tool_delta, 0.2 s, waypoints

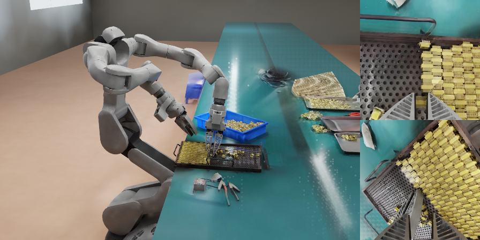R 62 679 1681, 63 77 -4, -55 49 68, 29. L 153 779 1664, -15 94 -29, -98 -11 14, 14. Camera 815, 0 34 94, 100 0 0

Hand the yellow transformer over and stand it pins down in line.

R500500500500500500501 L502503500499500499493
